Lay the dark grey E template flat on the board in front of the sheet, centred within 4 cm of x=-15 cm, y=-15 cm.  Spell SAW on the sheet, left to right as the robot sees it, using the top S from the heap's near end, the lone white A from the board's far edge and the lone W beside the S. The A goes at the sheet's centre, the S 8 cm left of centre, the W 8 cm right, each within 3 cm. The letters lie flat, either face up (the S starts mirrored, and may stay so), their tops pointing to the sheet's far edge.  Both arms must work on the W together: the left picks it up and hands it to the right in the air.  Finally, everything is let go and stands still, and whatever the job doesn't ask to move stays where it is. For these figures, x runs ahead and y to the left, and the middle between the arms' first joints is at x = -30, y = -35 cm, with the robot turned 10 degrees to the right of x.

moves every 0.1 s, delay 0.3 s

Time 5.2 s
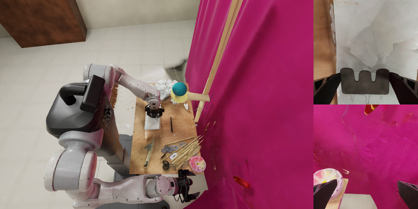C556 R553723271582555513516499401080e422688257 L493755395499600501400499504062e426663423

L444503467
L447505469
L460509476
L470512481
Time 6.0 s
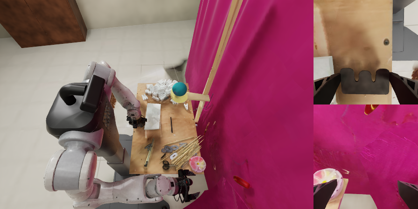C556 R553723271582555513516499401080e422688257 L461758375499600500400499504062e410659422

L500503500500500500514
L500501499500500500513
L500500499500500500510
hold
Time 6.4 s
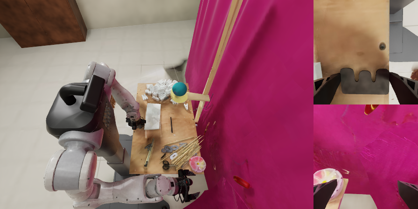C556 R553723271582555513516499401080e422688257 L460762375498600501400498504063e409660421

hold
hold
R499500502499498498500 L500496499
R498499503498495496500 L500491500
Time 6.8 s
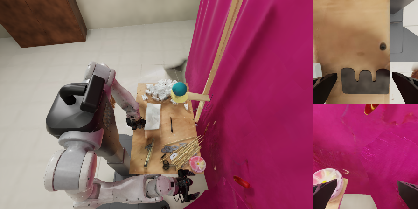C556 R553723271582555513516499401080e422688256 L460762375498600501400498504074e409660421

R494501507496489492500 L501485507
R491501509495485489500 L501481514500498500500
R487504512493481487500 L503482530500495500474
R486503513491479485500 L504485542500493499474
R485505513491478484500 L506491558501491499485
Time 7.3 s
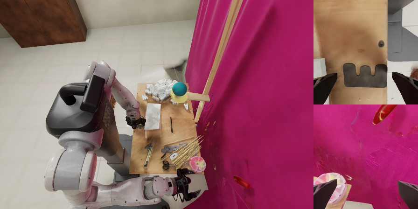C556 R553720274586546521526494404080e420686252 L460758376498600500400498503074e409657423

R486504512491478484500 L505495564501490500500
R487504512491478484500 L506497571502489500500e485478503
R488502513492478484500 L505497570502489500500e484486498
R489501512492479483500 L504497569501488500500
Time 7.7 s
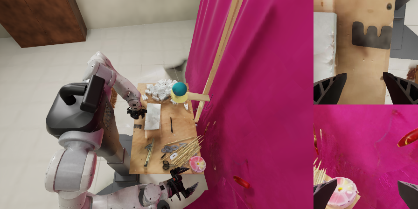C556 R548719281586528543550475417080e417682242 L462753393499600499400499492049e407646429

R490499512491479482500 L505497568501489500500
R491500513491478483500 L505497568501489500500
R492498513492478483500 L506497568501488499500
R495498510493481484500 L506497562501489499500
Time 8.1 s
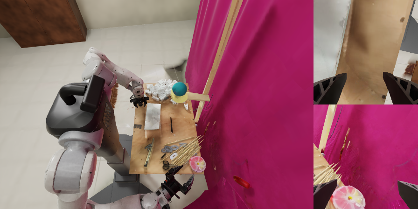C556 R542719287573513567563452440080e422680235 L465752420499600499403499478049e403640429

R496498509494484486500 L507497554501491499500
R498498507495489490500 L506497537501494500500
R500498504497493494500 L504498524500496500500
R501498502499496497500e509497495 L503499510e502504499
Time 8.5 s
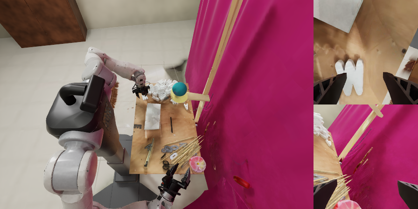C556 R537719293553506585564431465080e431680233 L466751445500600499407499463049e404640430

Re506497495 L501500504e499504498
hold
hold
hold
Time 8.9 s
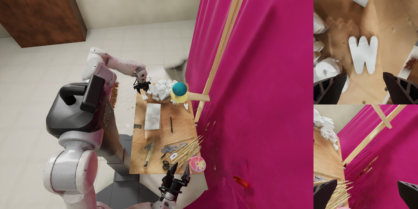C556 R537718295545505589561426473080e436680232 L467750454499600500409499459049e406641431

hold
L500503499
L500507498
L501514497500499500500
L501519497500498500500
L501520498
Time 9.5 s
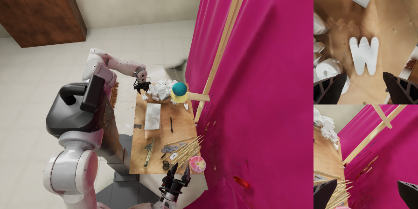C556 R537718295545505589561425474080e437679232 L467751453500600500409499459049e407642430

L501518498
L501513499
L501508499
L501503500501499499474
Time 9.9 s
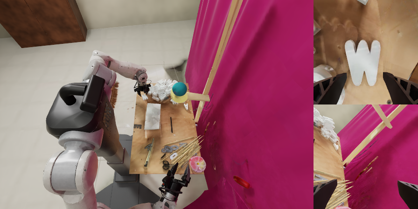C556 R537718295545505589561425474080e437679232 L467758452499600500410499457049e409646430

L501500500501500499474
L500500500500500500485
L501500500500500500489
L501500500500500500489
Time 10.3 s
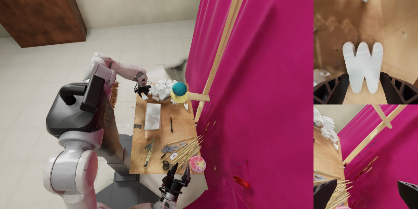C556 R537718295545505589561425474080e437679232 L468761452500600500410500457037e410648429

L500500500500500500489
hold
R499500501499498498500 L500495500
R498500503499497497500 L500490500
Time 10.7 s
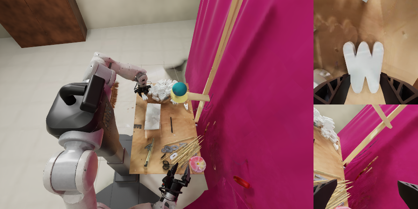C556 R537718295545505589561425474080e437679231 L468761452500600500410500457035e409647429

R497499506498493494500 L501481496498499501490
R494498509497489491500e543465461 L502475491496498501490
R495498503492485487500 L506473478491495501490
R499496499490483484500 L507473465486492503490
R502492501491482483500e557463490 L511477451481489504490
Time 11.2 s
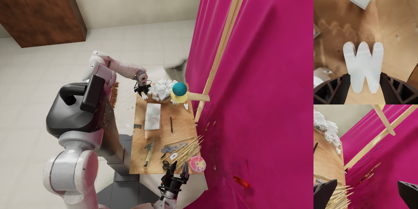C556 R534718299538502593558422478080e442676229 L468756451499600498410498456035e408645430

R505489505493483483500 L514481442477487504490
R504489509494483483500 L516483438476487504490
R500492513494483484500 L516483439476487504490
R497493515495483485500 L516483438475486504490
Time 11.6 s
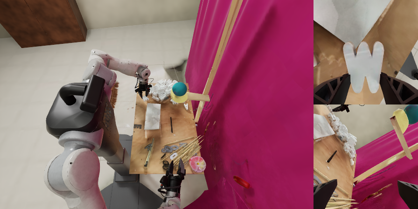C556 R529719301515507599545411499080e462662220 L471746434496597474418482446035e408644430

R495494515496484485500 L515483438475486504490
R490496518499485486500e522491511 L515483438475486505490e502515492
R488495521502487486500e520491511 L515482437475486505490e501515491
R484496525504489485482 L513484439476487505490
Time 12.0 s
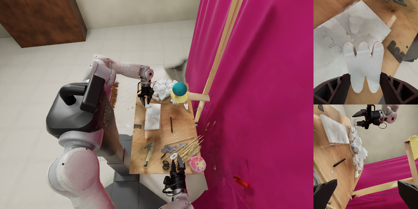C556 R527718305493514599523404516080e473658223 L477739408499581441431457442035e410651427

R481495528508491486482 L513483437475486505490
R474498530510491488489 L515482436474486505490
R473500531510492488500 L515482437475486504490e492525472
R473500531510492488500 L515482437475486504490e491524469
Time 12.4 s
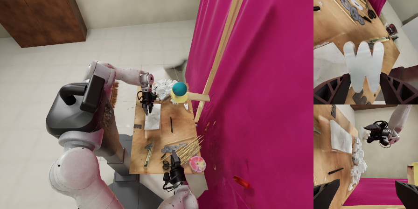C556 R521716313479514597499401514068e479656228 L483731383509555417447432449035e409659421

R472499531510491489500 L512482437475487505490
R475499528509492490500 L512484443477488504490
R478500525508494491500 L511485450480489504490
R484500518505496494500 L508489466486493503490
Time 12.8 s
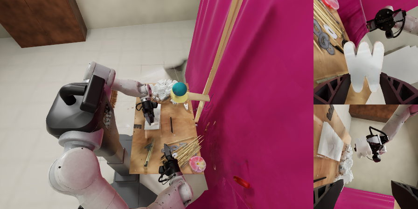C556 R511716324470506595480402499063e479660233 L489724357525524406461414468035e406669409

R488500512503497497500 L505493478491496501490
R494500506502498498500 L504497491496497500490
R497500504 L501499496
R499500502
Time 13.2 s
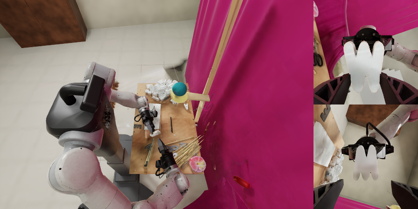C556 R504716331463501593469406489063e480663237 L493719340536502407468406485035e402677395

R499500501
hold
hold
hold
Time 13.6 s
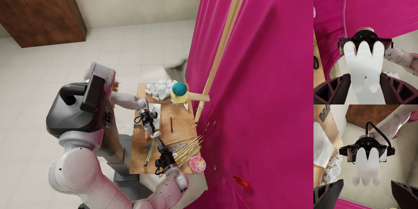C556 R503716332462500593468406487063e480664238 L493718338538500407468406487035e402677393

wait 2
R498500504
R497500507
R494500514
R493500518
R492499519
R493499518
R495498513
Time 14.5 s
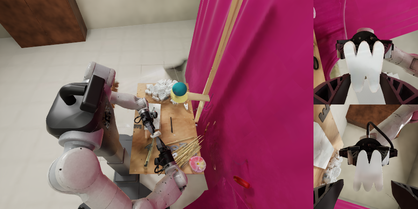C556 R502717336462501593468406488063e480664239 L493718338538500408468406487035e402677393

R497498509
R499499504500500501468
R500499502500500501468
R501499501500500500480
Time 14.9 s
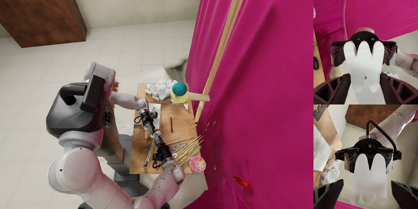C556 R499717342462500592468406487063e480666241 L493718338538500408468406487035e402677393

R501499501500500500488
R501499500500500500488
R501500500500500500488
L500500500500501500518
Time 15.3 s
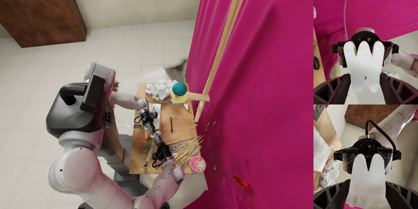C556 R499716342462500592469406487043e480666241 L493718338538500408468406487035e402677393

L500500500500501500518
L498500505500500500513
L496501511
R501500498499501500490 L492503524502500501500
R502501497498501500490 L490505534504500500500
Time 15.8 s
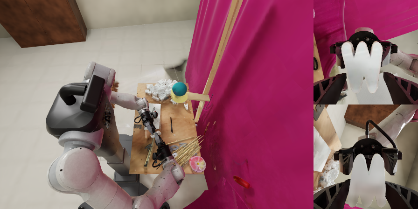C556 R499716342462500592469406487043e480666241 L493718338538499407468406487051e402677394

R501506501492503501490 L488509548510501499493
R501511506487506501490 L487512556514501499493e497476535
R497515515480509501490 L489515563519501499495e498473537
R494521523474512501490 L488518564522502499500
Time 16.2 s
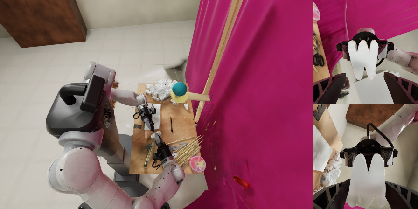C556 R499718342463503593469405491043e479666240 L490719348537503407467407484050e401674399

R490519527475511502490 L490518566523502498500
R490512519483507502490 L494511540514501499500
R490511522483507502490 L494511540514501499500
R494510516487506501490 L495508527509501499500
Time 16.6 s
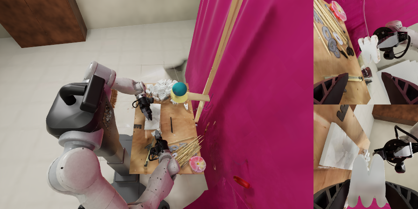C556 R500726350477533591471408526043e477664235 L485724373536526410464415461045e400664412

R489510526484506501490 L495510542514501499500
R493523530473511502490 L491515554519502499500e502478518
R486518543471512503490 L491517568523501498500e503476519
R484518546471512502490 L489517567522502498500
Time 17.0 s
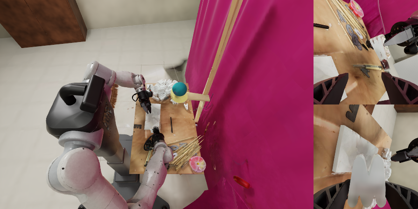C556 R498732356486556582477418552043e476667238 L483728387535541416462424447045e400658417

R484518546473511502490 L489516566522502498500
R484518544473511502490 L490516567523501498500
R487517538478508502490 L490516567522501498500
R488516534483505501490 L490515567522502498500
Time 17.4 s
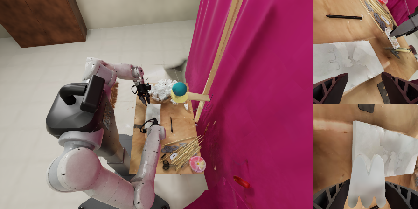C556 R497744367499586551493449586043e479672259 L479735412534563430457444429045e401651423

R494516520488503500490 L490515567522502498500
R494512514493501500490 L490515566522501498500
R497510505496501501490 L491513559520501499500e504504500
R497507502 L493511552517501499500e504506499
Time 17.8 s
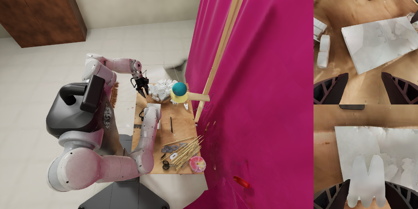C556 R494752378502598522505478597043e478672287 L475742439535581453453471416045e402647426

R498504501500500500515 L499507536512500497500
R498502501500499500515 L497505523508500499500
R499501501500500500512 L499502511503500500500
L500500505
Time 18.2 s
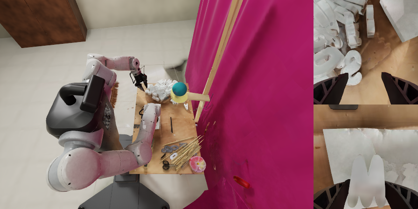C556 R493756380501599517506483598044e476670295 L471747461536590475451495413045e403647426

L501499502
hold
hold
R499495499 L503502500501498500500
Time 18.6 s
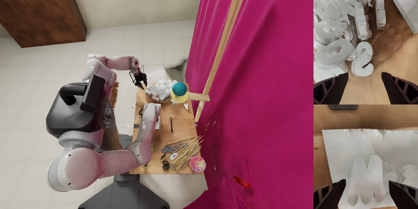C556 R493756381501599517506483598056e476670296 L471748465536591479451499413045e404648427

R500490499 L506505498501496500500
R503483490502500501500 L509511495500494500500
R506478480505500501500 L511516494499493500500
R512480460509500501500 L509518495500495499500
R515483444511501502500 L506517497500497499500
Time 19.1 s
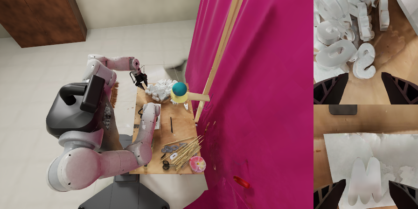C556 R491753381501598517506483598056e476671292 L472749465537591481455500411045e404649426

R519488430512501502500 L502513498
R518489425514501502500 L501508500
R517493427512502503500 L500504501500499500474
R514495432510502503500 L500502501500499500474
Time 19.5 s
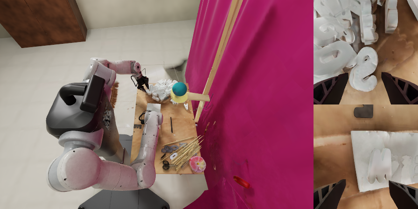C556 R494744367497595532505468595056e480672270 L475756463539591483460500408045e406653425

R510496452507502501500 L500501500500500500485
R508499465503502501500 L499501500500500500488
R503499484 L499500500500500500488
R502500493 L499500500500500501488
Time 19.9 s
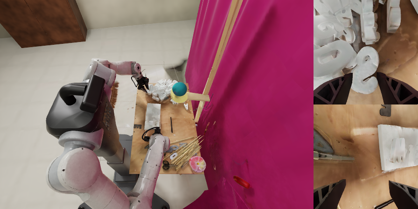C556 R500740344494587550507451587056e476668240 L476757463539590483460500408032e407654425

hold
hold
hold
L500497500
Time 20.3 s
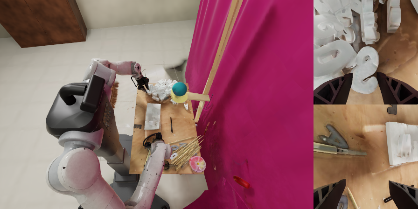C556 R501740337494586551508449586056e474666233 L475757463539591483461500408032e407654425

L500493500
L502485495501498500490
L504479489500497499490
L508478474500494499490
L510480464500490500490
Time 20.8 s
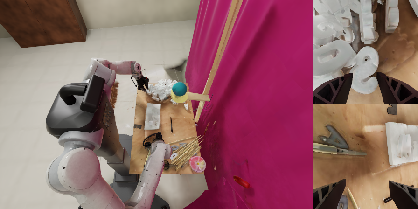C556 R501740337494586551508449586056e474666233 L475755463538591483461499408032e406653424

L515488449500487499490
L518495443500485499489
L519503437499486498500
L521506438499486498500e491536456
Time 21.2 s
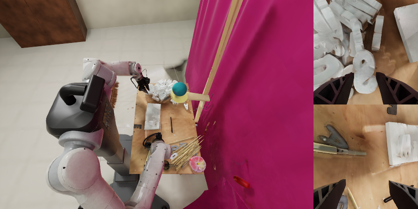C556 R501739337494586551508449586056e474666233 L479748452539591489473500404025e397652419

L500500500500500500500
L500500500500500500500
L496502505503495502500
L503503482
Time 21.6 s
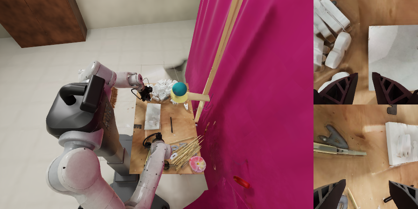C556 R501739337494586551508449586056e474666233 L484750431541591495490499401019e390661407

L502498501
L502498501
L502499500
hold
